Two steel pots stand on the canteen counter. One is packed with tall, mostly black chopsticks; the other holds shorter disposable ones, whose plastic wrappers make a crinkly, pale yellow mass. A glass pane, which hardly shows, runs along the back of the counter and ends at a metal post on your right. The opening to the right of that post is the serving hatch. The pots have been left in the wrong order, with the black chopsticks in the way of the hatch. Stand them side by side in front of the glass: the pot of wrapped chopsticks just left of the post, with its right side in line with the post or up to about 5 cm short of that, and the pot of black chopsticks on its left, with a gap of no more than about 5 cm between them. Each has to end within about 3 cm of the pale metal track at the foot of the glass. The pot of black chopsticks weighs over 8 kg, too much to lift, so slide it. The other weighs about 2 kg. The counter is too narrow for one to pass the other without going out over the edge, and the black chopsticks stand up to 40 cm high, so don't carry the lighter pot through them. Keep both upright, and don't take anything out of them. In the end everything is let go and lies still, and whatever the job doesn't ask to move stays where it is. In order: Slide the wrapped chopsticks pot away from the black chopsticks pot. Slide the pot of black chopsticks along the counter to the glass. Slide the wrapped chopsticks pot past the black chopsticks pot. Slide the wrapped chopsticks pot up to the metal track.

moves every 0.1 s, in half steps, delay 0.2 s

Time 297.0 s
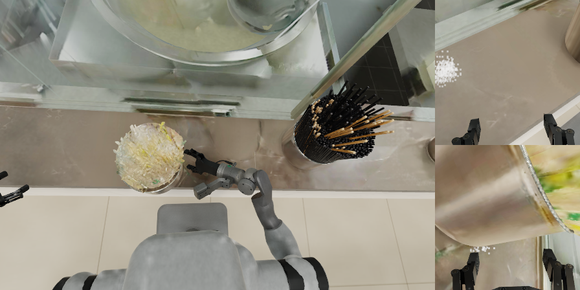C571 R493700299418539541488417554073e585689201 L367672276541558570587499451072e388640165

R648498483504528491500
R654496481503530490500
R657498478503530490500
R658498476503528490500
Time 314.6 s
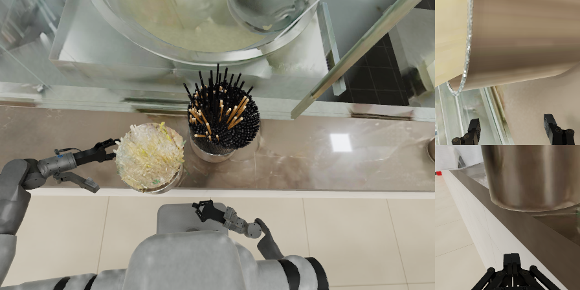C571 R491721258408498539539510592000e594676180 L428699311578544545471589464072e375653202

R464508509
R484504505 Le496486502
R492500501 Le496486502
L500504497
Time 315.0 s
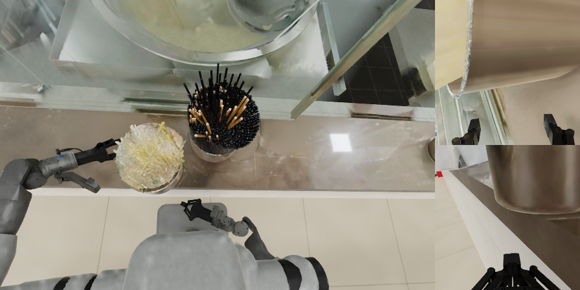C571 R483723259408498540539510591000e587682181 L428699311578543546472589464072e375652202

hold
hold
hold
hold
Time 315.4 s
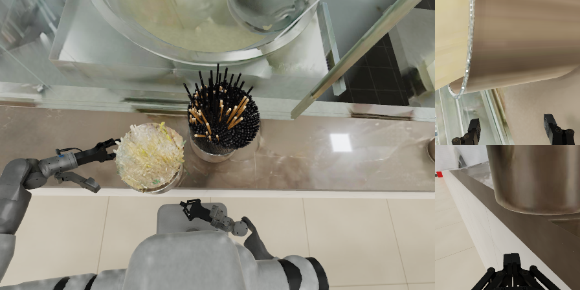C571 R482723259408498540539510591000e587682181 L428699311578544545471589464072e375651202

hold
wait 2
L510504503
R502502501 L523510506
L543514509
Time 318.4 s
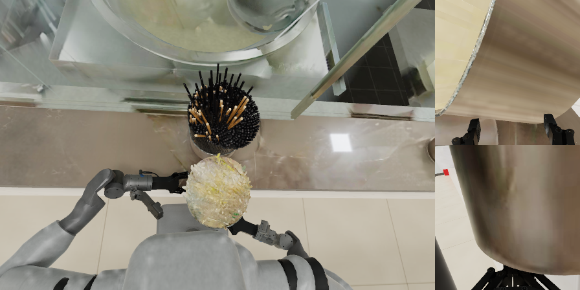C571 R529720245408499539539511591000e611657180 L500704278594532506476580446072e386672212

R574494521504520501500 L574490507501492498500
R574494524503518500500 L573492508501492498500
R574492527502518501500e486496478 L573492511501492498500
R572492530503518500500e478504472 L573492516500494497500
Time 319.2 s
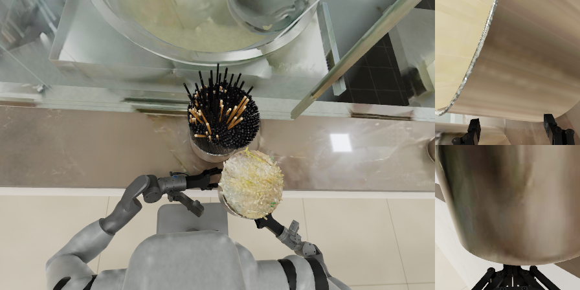C571 R560720255423499563563512577000e609653174 L528704284592533519482581444072e407690216

R572490544504520498500 L568496525500494497500e572528517
R573492546501518498500 L568496525498494499500
R569492545501516498500 L567496526498496499500
R563496543504514498500e494518505 L561496525501496498500
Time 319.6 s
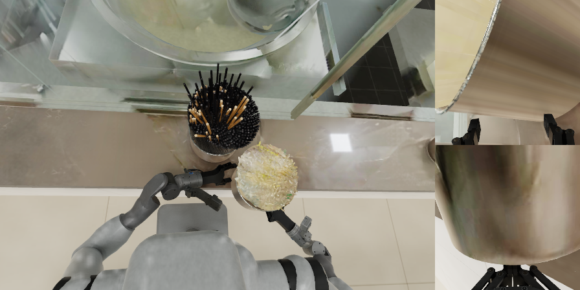C571 R574720262431500572572512569000e608655173 L541703290591533524486581443072e420696221

R556502538504512498500e491522506 L555498523501496498500
R534510525503508500500 L533498512
R513518509 L515496503
R503512502 L503498502
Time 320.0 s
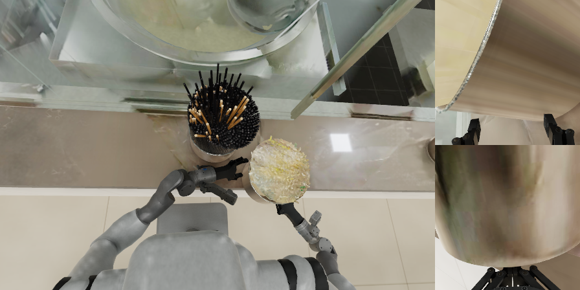C571 R585721269437500578577510563000e608657175 L551703294591532526488581443072e429697225

R502504501
R500500500
hold
hold
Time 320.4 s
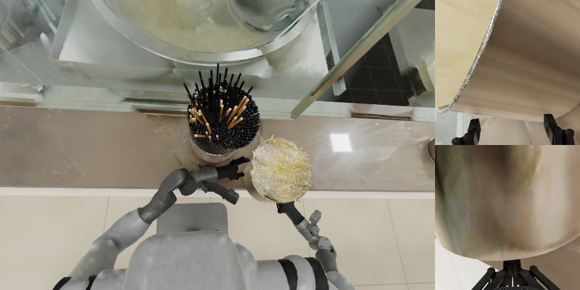C571 R585722269437500578577510563000e607658175 L551703294591533526488581443072e429697225

hold
R501500488498500496540 L492496494
R502500477497500493540 L481494492
R505500452495500486540 L458492482
R507500429491498481540 L439490475
R506498420486498485532 L427486462
R501494424481502489519e477442444 L420484450
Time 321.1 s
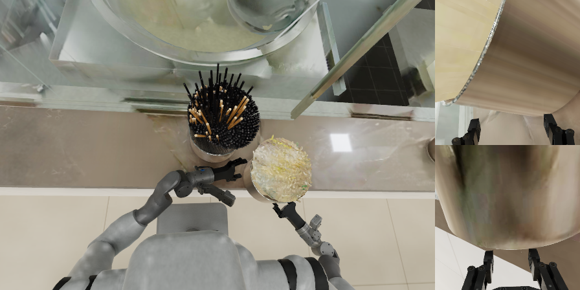C571 R586722261437508578578505563053e607652171 L544700291591532526488581443072e423696221

R492486450474508506506e471448447 L429488448
R490476476469514522500 L435490453
R480470490467514533500 L455492467
R475470494463516535500 L471496479e481488469
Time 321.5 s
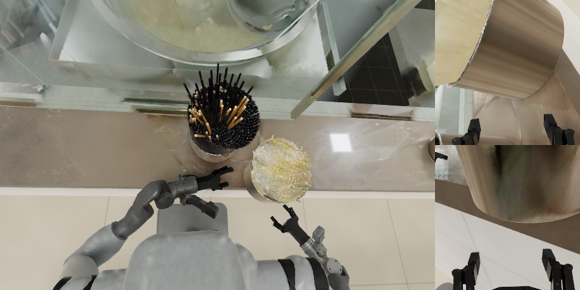C571 R585720250440519578580519557071e604641162 L530697281591532526488581443072e412693212

R472470494461518536500e472454467 L487498491e497498480
R472470494460516538500e459462461 L494502498
R476466500463520537500 L497502500
R474466501463518537500
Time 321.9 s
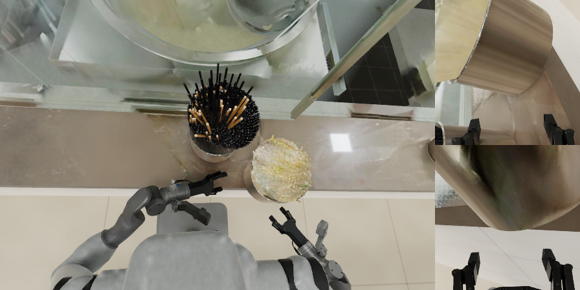C571 R580715249445526579576554535071e600631157 L527696279591532526488581443072e408691207

R474468498463518537500e414498445
R479464502464520536500e409506449
R481464513472516529500
R477464518479512522500
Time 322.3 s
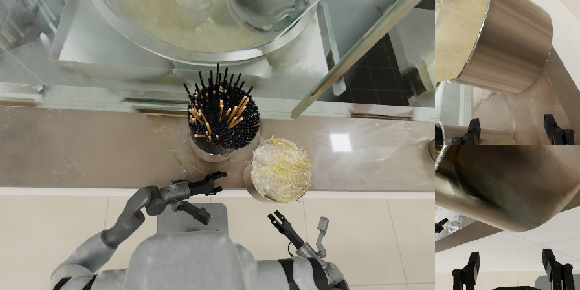C571 R575709249447534578559580506071e588628149 L527696279591532526488581443072e408691207

R477474518487506511500e456514483
R483480520e458526487
R494488515
R498494506
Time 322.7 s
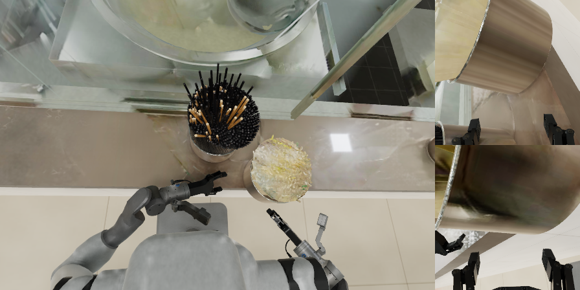C571 R571704252448536577551586494071e579629145 L527696279591532526488581443072e408691207

hold
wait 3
R505500511
R510500520
R507498535e483556503
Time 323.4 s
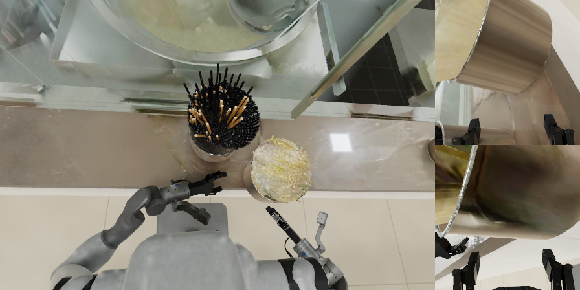C571 R571703254448536577551586494071e577633144 L527697279591532526488581443072e408691207

R506500544502502497500e470574503
R508494567507508493500
R507494579509510491500
R505492582510508490500e491578523
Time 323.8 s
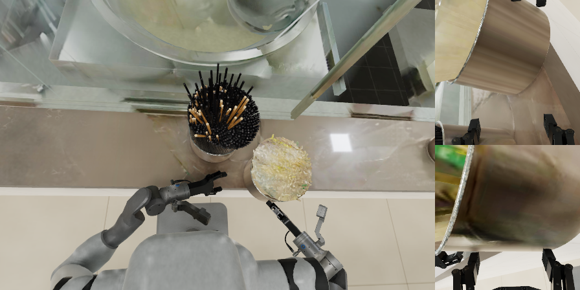C571 R572704260449538578553585493071e575641145 L527697279591532526488581443072e408691207

R505492582510508490500e494578528
R503490584510508490500
R503490581507508490500
R503490578507506490500
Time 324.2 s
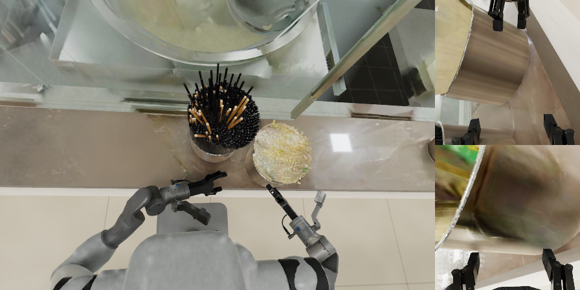C571 R574704278459538583560580493072e574656151 L527697279591532526488581443072e408691207

R502490576508506489500
R502492568508504489500
R501492563507504490500
R502494548506504492500
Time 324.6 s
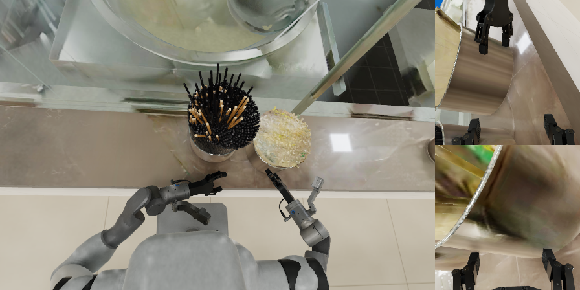C571 R575704292466538586566575493072e576667158 L527697279591532526488581443072e408691207

R500494537505502494500
R500496520
R500496507
hold
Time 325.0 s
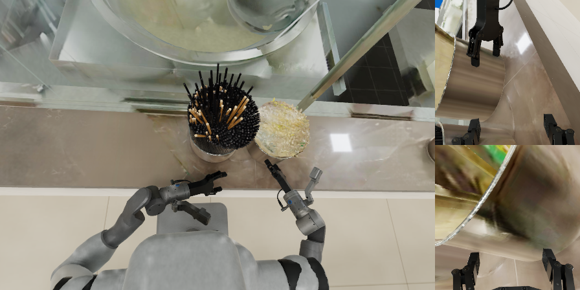C571 R576703299469538587569572493072e577672162 L527697279591532526488581443072e408691207

hold
R503496492
R506494482
R512490457501498498500
R519484437501498496500
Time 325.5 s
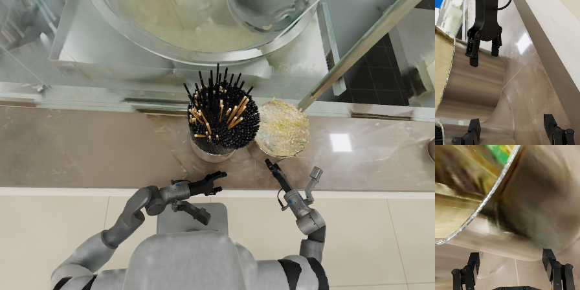C571 R576702298469537587569572494072e577670161 L527697279591532526488581443072e408691207

R526482440506490482500
R528478451511480471500
R530478462513474462500
R533478467513472458500
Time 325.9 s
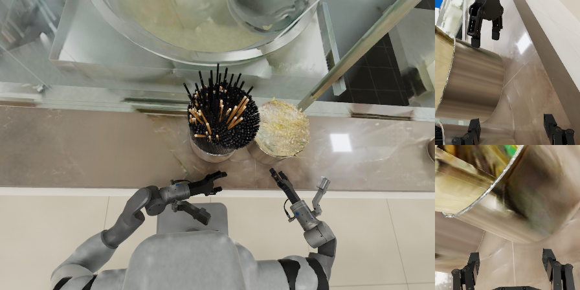C571 R580697287466536587577564504072e578660154 L527697279591532526488581443072e408691207

R534474470514470456500
R536474471514470456500
R534474470516470457500
R534474470516470457500
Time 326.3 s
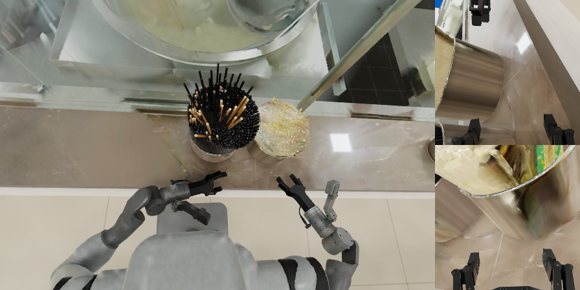C571 R586692281459538583589535529072e585651152 L527697279591532526488581443072e408691207

R530478475513474462500e506496502
R527482480511478468500e502508504
R520482490510486480500
R513490492507492487500
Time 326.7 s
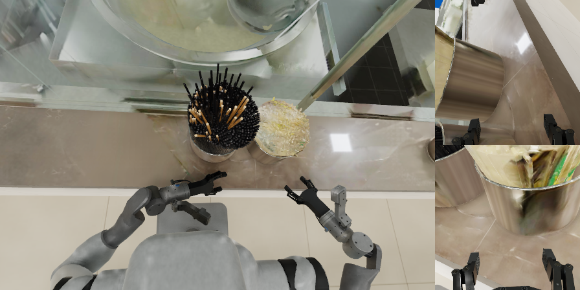C571 R591688276454541578588509547072e588647152 L527697279591532526488581443072e408691207

R506496495502496494500
R504500498
hold
hold
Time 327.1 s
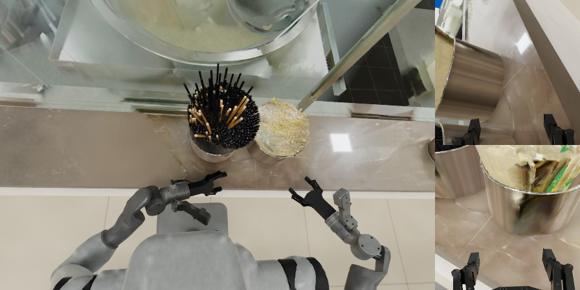C571 R593685275453542578586500552072e588648153 L527697279591532526488581443072e408691207

hold
hold
hold
hold
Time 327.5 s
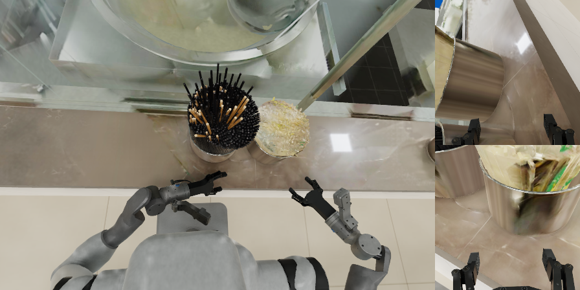C571 R593686275453542578586500552072e588648153 L527697279591532526488581443072e408691207

hold
hold
hold
hold
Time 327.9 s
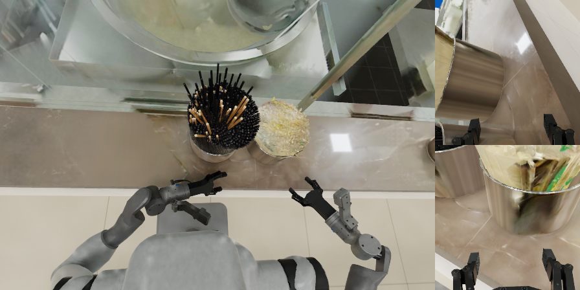C571 R593686275453542577585500552072e588648153 L527697279591532526488581443072e408691207

hold
hold
hold
hold
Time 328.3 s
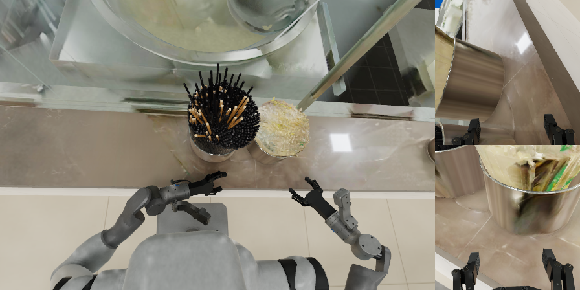C571 R593686275453542577585500552072e588648153 L527697279591532526488581443072e408691207

done
